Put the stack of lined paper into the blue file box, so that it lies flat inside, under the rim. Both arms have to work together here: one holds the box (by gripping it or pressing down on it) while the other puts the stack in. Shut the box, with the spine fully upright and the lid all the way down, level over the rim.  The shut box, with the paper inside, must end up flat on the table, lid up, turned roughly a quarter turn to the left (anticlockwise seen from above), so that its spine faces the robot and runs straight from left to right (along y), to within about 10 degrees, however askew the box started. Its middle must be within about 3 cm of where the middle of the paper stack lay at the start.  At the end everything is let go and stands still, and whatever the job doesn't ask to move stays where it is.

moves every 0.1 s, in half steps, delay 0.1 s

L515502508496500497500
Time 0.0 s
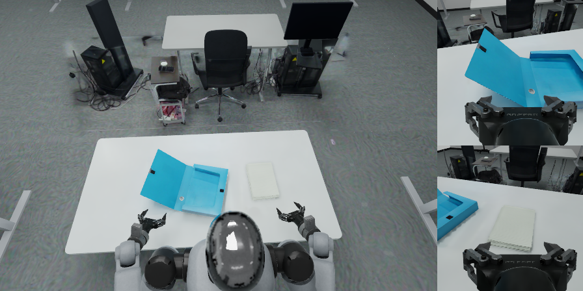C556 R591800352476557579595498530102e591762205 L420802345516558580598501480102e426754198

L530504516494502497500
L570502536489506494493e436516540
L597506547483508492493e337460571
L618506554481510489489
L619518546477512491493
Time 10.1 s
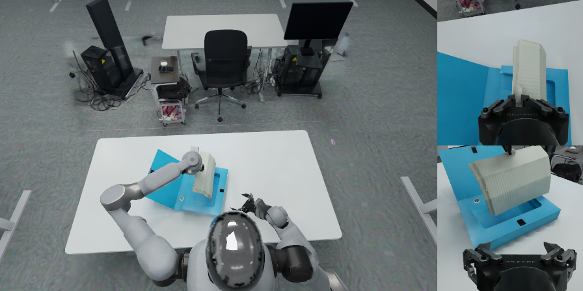C556 R521819363439563548561500579102e618779253 L465796403498593538599506490012e392724325

R420534511498482498500 L374496491499506520490
R422542508498486498500e491516584 L378496492499508520490e463354461
R425546504498492500500e476524561 L370492495501506522490
R437542500 L388498491499504520490
R450538497 L408498492500504516490
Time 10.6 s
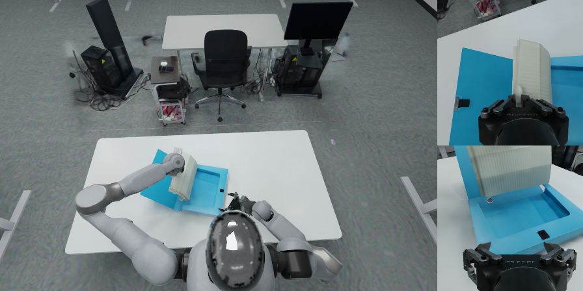C556 R503828365435564541553500585102e618782272 L435795401484591538596523485012e383701315

R468526500 L440498494501504510490
R480516499 L460500495499502506490e502464488
R490506503e502498514 L482502496e504478497
R496502501e506496513 L492500501
hold
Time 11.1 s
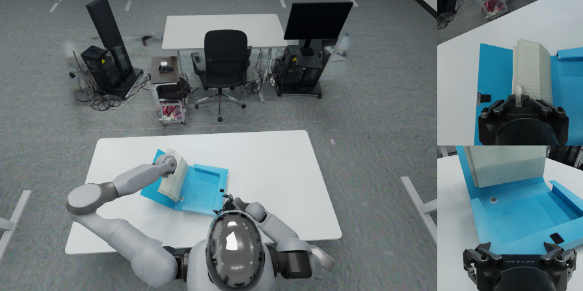C556 R498832365435564541553500585102e614785274 L427795401481590539595527482012e383691312

hold
hold
R500504500
R498510498
R498508498
R500508498
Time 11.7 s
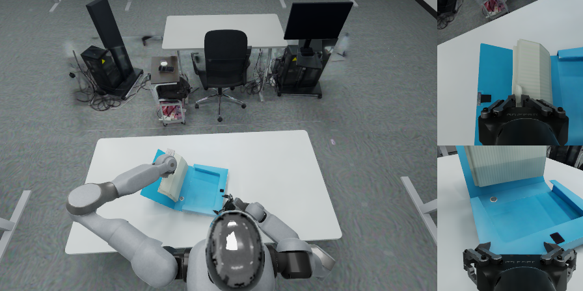C556 R498833365435564541553500585102e615785274 L427795401481590539595528483012e383691312

R500508500
R500510498
R498508498
R498508498
R498506498
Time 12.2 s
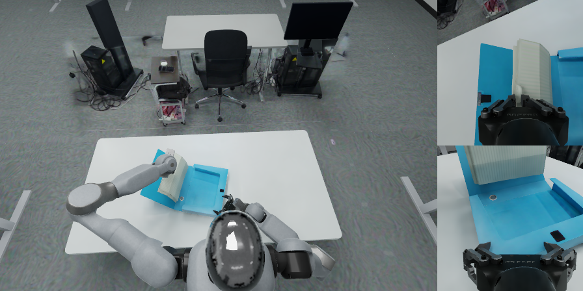C556 R498835365435564541553500585102e615785274 L427795401481590539595528483012e383691312

R498506498
R496506497
R496506497e503498506
R498506498e505496507
R500506498
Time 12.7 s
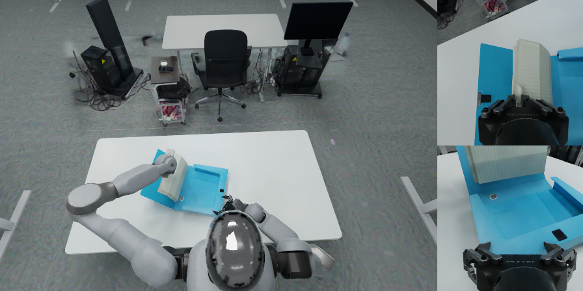C556 R498836364435564541553500585102e615784274 L427795401481590539595528483012e383691312

R502508500
R502508500
R502510498
R502510498
R504510499
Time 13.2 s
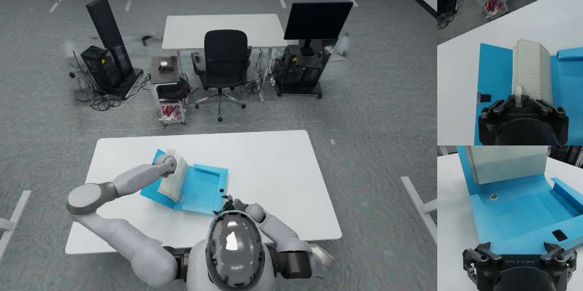C556 R497836365434563541553500585103e615784275 L427795401481590539595528483012e383691312

R504512499
R504512497 L500514498
R504512497 L502526498
R504512497 L503558494e517498524
R504514497 L501580496e522502533
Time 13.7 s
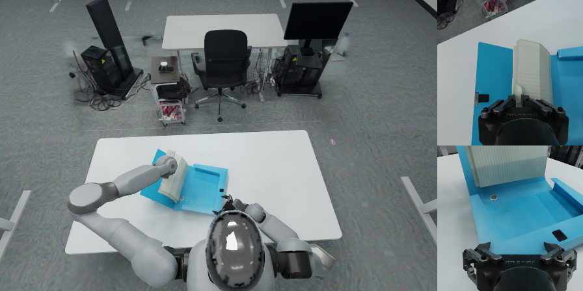C556 R497836365434563541553500585103e615784275 L427800401481590540595527483012e384692313

R504514497 L476574497
R504514497 L457556502
R504514497 L430540511
R504514497 L412538510e490502485
R504514497 L433542505e502494500
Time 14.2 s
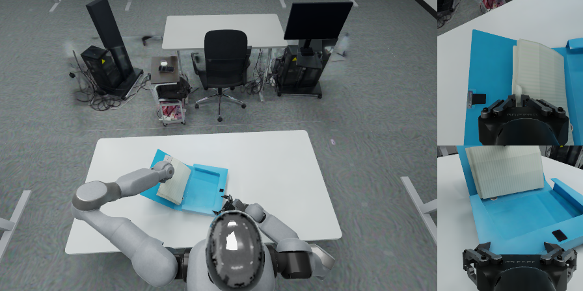C556 R497836365434563541553500585103e615784275 L416815402482590539595527482012e385694316

R504514497 L463542505
R506514497 L521546497
R506514497 L552552487
R506514497 L585552481
R506514497 L592550478
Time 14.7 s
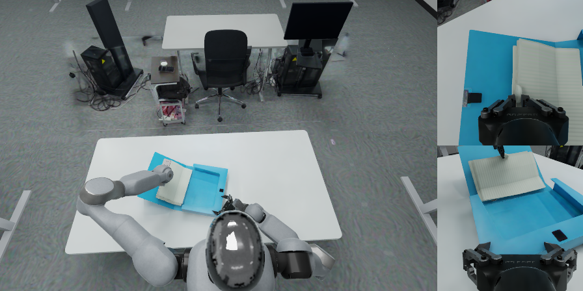C556 R497836365434563541553500585103e615784275 L420826402480590539595528484012e389697322

R506514497 L596552477497502492490
R507514495 L598554477496502485490
R507514495 L592554476492500469490
R506514497 L594550478490500454490
R506516497 L579540484490498452490
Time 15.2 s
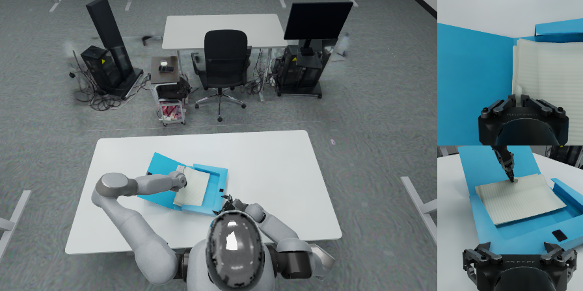C556 R497836365434563541553500585103e615784275 L444837398497593536598511481012e394703330

R506516497 L581534485490498452490e475552476
R507516495 L566522489493498461490e479548479
R507514495 L552516489494498469490
R507514495 L537508493497500479490
R507516495 L521504495498498488490
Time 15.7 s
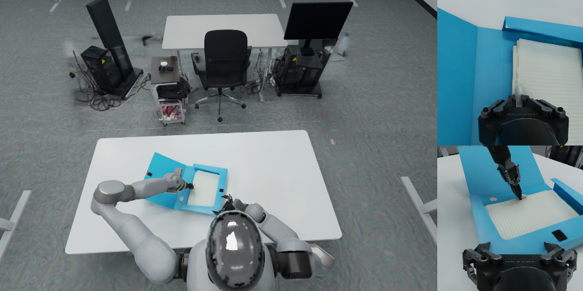C556 R497836365434562541553500585103e615784275 L463844394531590529595474482011e390713326

R507516495 L506502497499498494490
R507516495
R507516495
R507516495
R507516495
R507516495
R507516495
R507516495
R507516495 L500498502500500500507
R507516495
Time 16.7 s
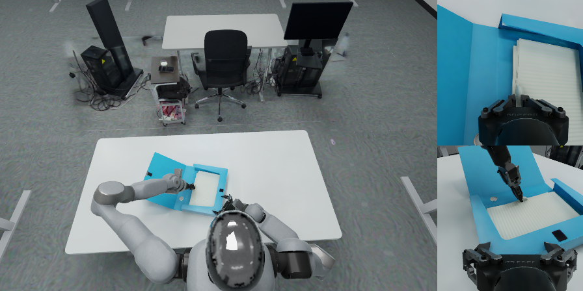C556 R497836365434562541553500585103e615784275 L463844394533590529594471483011e389713325

R507516495 L496488503500500500515
R507516495 L491480505500500500514
R507516495 L483444504500500498511
R507516495 L480416495
R507516495 L468430486497498492500
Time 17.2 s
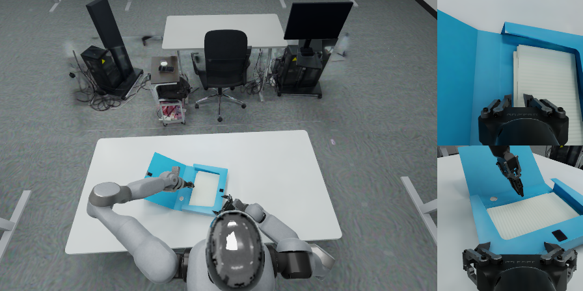C556 R497836365434562541553500585103e615784275 L459834395533590530594471483025e385711319

R507516495 L460460468496498485500
R507516495 L424484449495496477494
R507516495 L408486437494496471494
R507516495 L392492433490492470491
R507516495 L393488439492492469494
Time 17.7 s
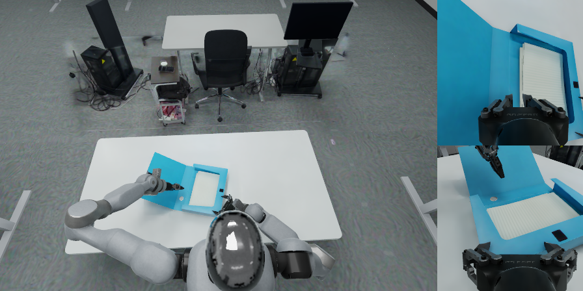C556 R497836365434562541553500585103e615784275 L442826382552581527585449487019e374709299

R507516495 L391488441494492469492
R507516495 L387492439492492471494
R507516495 L387494439490492470494
R507516495 L385494440492490471500
R507516495 L385494440492490473500e499514492
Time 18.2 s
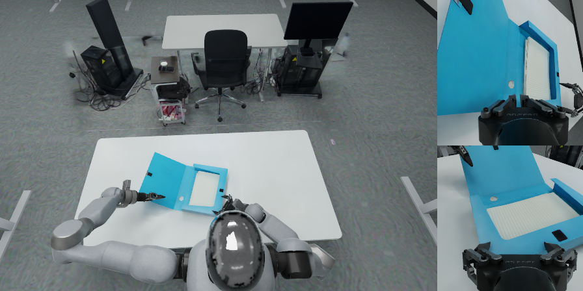C556 R497836365434562541553500585103e615784275 L418821367574563526566425495007e370712284

R507516495 L389496443491492475500
R507516495 L416498463494494483493
R507516495 L441506476497496492494
R507516495 L473504488
R507516495 L489506494
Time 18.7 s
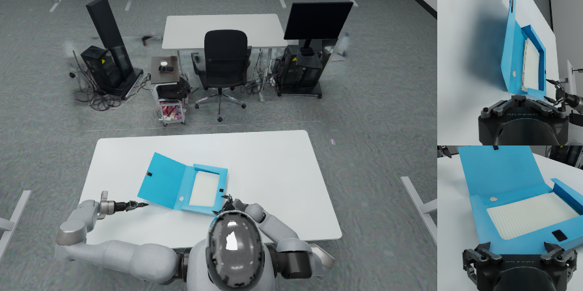C556 R497836365434562541553500585103e615784275 L400820357581552527554416500000e370714286

R507516495
R507516495
R507516495
R507516495
R507516495
R507516495
R507516495 L494512503502494500500
R507516495 L487524506504490499500
R507516495 L467554506511478495500
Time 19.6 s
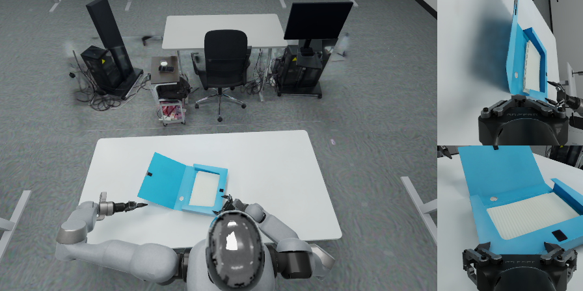C556 R497836365434562541553500585103e615784275 L399822358580551531553415501000e371717288

R507516495 L450576509517466494500
R507516495e510492513 L454574510512468498500
R507516495e514490516 L469552524510476499500
R509516495 L495520564512478498500
R509516495 L509506580510478497500e504524497
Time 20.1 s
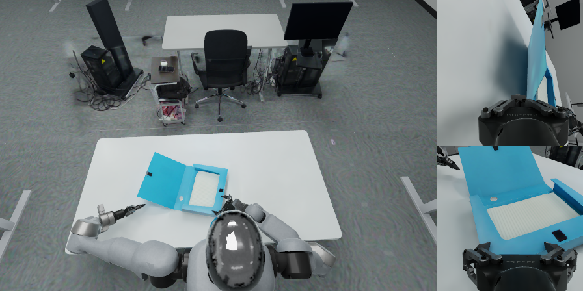C556 R497836365434562541553500585103e617783277 L391835367571542557549413503000e373726293

R509516495 L523486572509486495500e498510488
R509516495 L528476550505492493500
R509516495e514488518 L538452517497504494500
R509516495e515486520 L557428496491516493500
R509516495 L566410491489522494500
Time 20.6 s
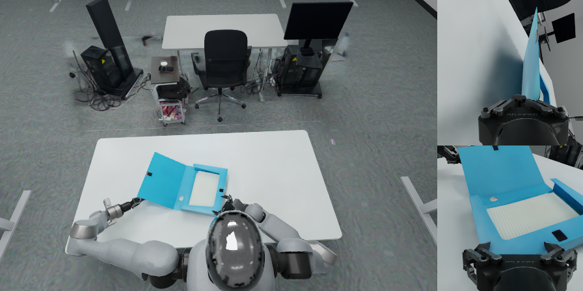C556 R497836365434562542553500585103e618782278 L399829377571539559546411503000e373725291

R507516495 L574408490486526496500
R507516495 L584414491485530506500
R507516495e512490516 L590426490485536518500
R507516495e514486518 L592438490487538524500
R509516493 L586452487486538528500
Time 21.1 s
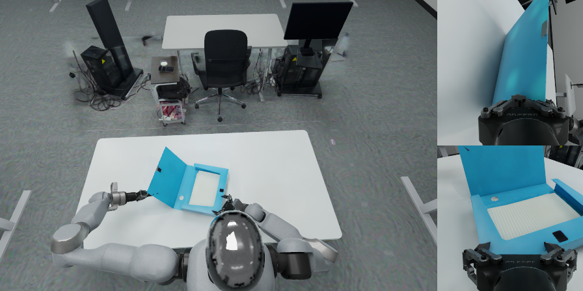C556 R497836365434562541553500585103e619781281 L419809374579552532554416502000e372707286

R509516493 L582468473481540540500e551334614
R509516493 L583458471479544548500e580310628
R509516495e510488515 L598460465485540550500e588328597
R509516495e513486520 L614474463492530543500
R509516493 L632502449500514530500
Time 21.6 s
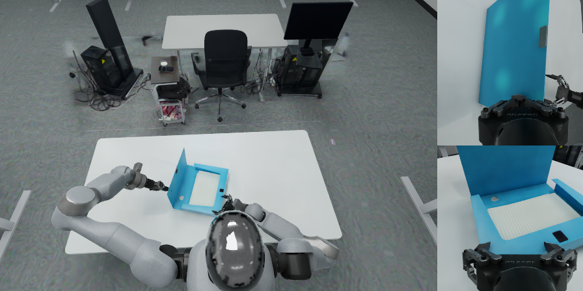C556 R497836365434562541553500585103e621779284 L441803370559581503580441491000e385678307

R509516493 L641510456511506526500e566428535
R509516493 L641528454519500521500e557452540
R509516493e510488515 L635542454526498520500
R509514493e512486518 L620558449524496517500
R512512489497500494500 L611564452522498515500
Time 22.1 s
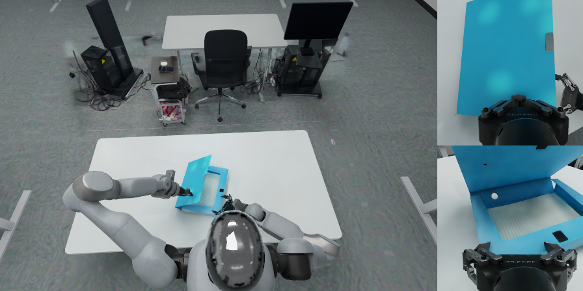C556 R497836365434562542553500585103e623777285 L472811365540589523592463484000e399670319

R517506478497502494500 L586568461513500512500e539568586
R523498467497502496500 L567568467505502511500e534578577
R531504452e538466485 L549566484503500510500
R537508446e545458482 L546562490501500510500
R527514465 L527548497501500506500
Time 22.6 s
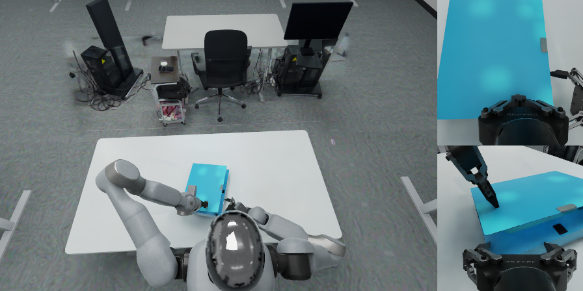C556 R503836358436564542554500584103e628773284 L488828359530591529595475482000e409683336

R514520486 L516534500e502548516
R504514501 L504522503e484538502
R504510501 L502512500
R500506500e502494512 L502504502
Re502494512
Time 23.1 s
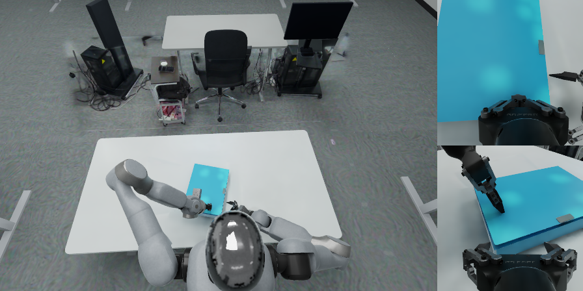C556 R505839356436565541554500584103e630770283 L490833359529591530595475482000e412690341

hold
L498502502
L498502502
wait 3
R501500496498500498494 L495488507
R503500492498500498494 L494472513
R502496482498502498482 L490466531501514504514
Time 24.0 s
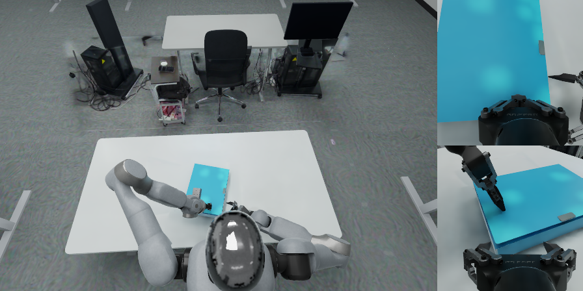C556 R505839356437566541554500584098e631769284 L489831360529591530595476482000e412689340

R506498473498502498485 L489468539501528506508e487466480
R503500464496502497475e510488497 L479482564505544509514e496472487
R505500464497502496482e512486502 L476494573507554511508
R503498464497500496474 L467502578508558515517
R505498466497500496482 L469502579508558513513
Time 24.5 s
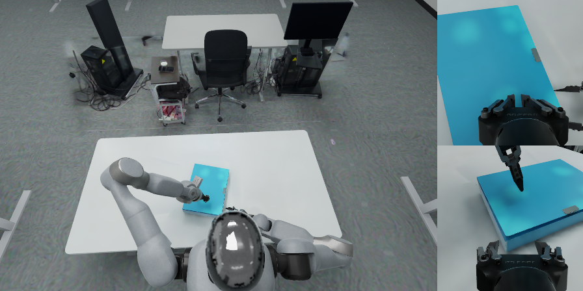C556 R507839349440569541556500583065e633767283 L486827372532593519580484443018e413682339

R505500464497502496474 L467502578506558513519e524502513
R503500462496502497482 L467502580506558515513e526508518
R499500462495502495472e506494503 L471502579508558513518
R497500461495502493480e501496508 L473500579508558513512
R480494471495502493476 L470502577506556513518
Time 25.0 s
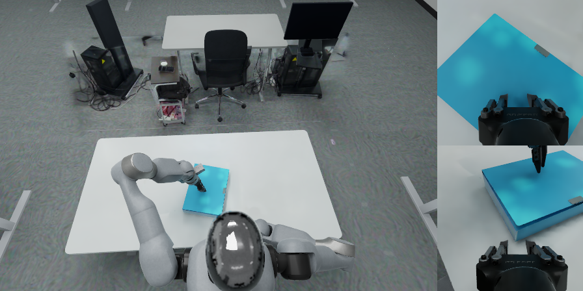C556 R508839341445573540559500581025e633767282 L479828388528596506538495408045e423683343

R471496478493504493486 L471502579506558513513
R455494492494504497491 L469502579508558513519e535532523
R451494502496502497500e462526559 L469502579508560513513e527540522
R451496508497502496500e463512596 L476502577507558511518
R452496512499500494500 L477500580506558513512
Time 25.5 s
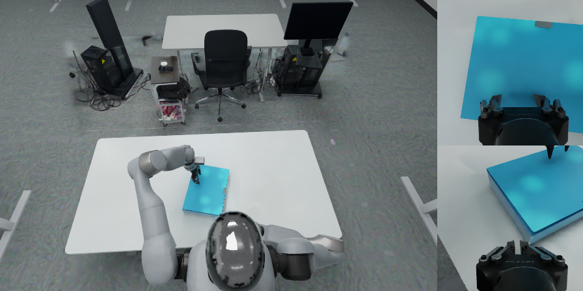C556 R500840340450578538562501578011e625773290 L473830405519598498483501401070e434689349

R450496511497500494500 L473500579508558513518
R452498510497502494500e448508584 L471500579508560513513e520556515
R452496514499502496500 L470500573506556513518e510562513
R453496508499502496500 L480498572507552509512
R467498508e461498553 L484496556507538509511
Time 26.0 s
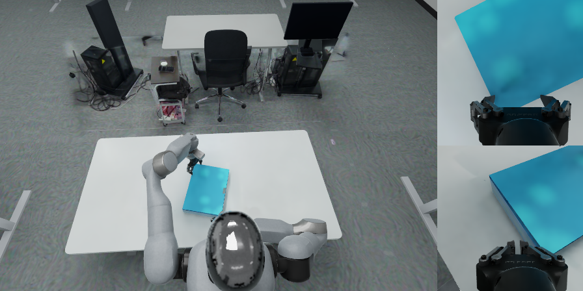C556 R489839342456582537565500576011e615775308 L466831422505600496434501425096e441700354

R475498505498498498500e473488549 L489496539503524506506
R491500505 L492500517502512502500e494522501
R494498503 L495500509e486512500
hold
hold
